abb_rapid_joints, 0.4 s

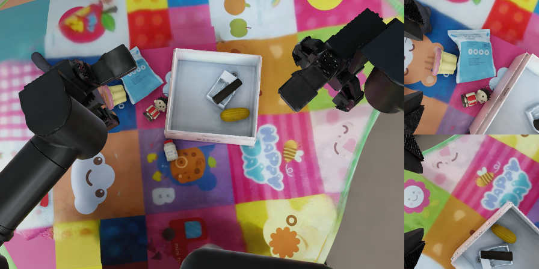R joints -64 -53 76 -105 20 17 83, 453 -223 156, 2 -1 -100, 82 57 1, 80. L joints -41 39 -52 -102 -19 69 -66, 493 221 95, 21 -13 -97, -90 -41 -14, 74. Camera 160 43 1133, 22 -2 -98, -10 -99 0
T_ROB_R: MoveAbsJ [-64.2,-52.5,75.7,-104.8,19.6,16.6,82.9], vmax, fine, tool0;
T_ROB_R: g_MoveTo 79.8;
T_ROB_L: MoveAbsJ [-41.0,39.0,-52.1,-102.1,-19.3,69.3,-65.5], vmax, fine, tool0;
T_ROB_L: g_MoveTo 73.5;

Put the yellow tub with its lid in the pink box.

T_ROB_R: MoveAbsJ [-64.3,-67.9,72.3,-109.4,14.5,6.7,81.7], vmax, fine, tool0;
T_ROB_R: g_MoveTo 82.4;
T_ROB_L: MoveAbsJ [-44.2,36.1,-55.5,-96.3,-20.0,67.0,-65.9], vmax, fine, tool0;
T_ROB_L: g_MoveTo 73.6;
